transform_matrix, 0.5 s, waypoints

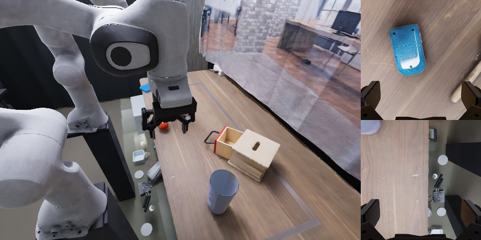R 325 -251 300, -3 1 -100, -100 3 3, 85. L 448 209 134, 0 -1 -100, -80 -59 0, 85. Camera 252 -593 658, 23 72 -66, 95 -30 0
right matrix: -0.027 -0.999 -0.025 0.325 -1.000 0.026 0.009 -0.251 -0.008 0.025 -1.000 0.300; gripper: 0.085
left matrix: 0.593 -0.805 0.002 0.448 -0.805 -0.593 -0.010 0.209 0.009 0.005 -1.000 0.134; gripper: 0.085

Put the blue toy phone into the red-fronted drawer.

left matrix: 0.718 -0.696 -0.002 0.474 -0.696 -0.718 0.000 0.205 -0.002 0.002 -1.000 0.087
